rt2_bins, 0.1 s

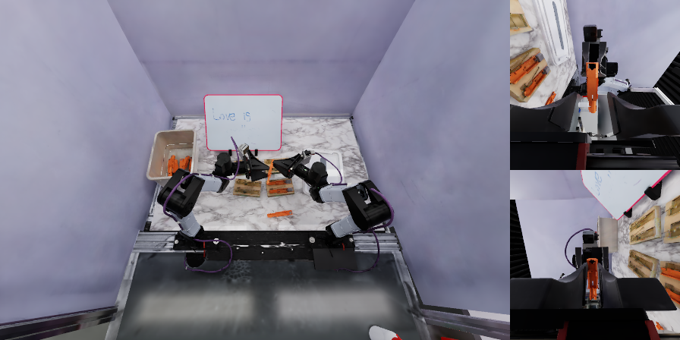R 306 -61 186, 65 76 -2, -2 -1 -100, 22. L 265 -11 188, 19 -98 -2, 1 -2 100, 66. Camera -169 40 957, 49 0 -87, -1 -100 0

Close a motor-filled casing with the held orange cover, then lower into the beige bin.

0 128 127 127 127 129 128 255 128 128 128 128 128 128 56
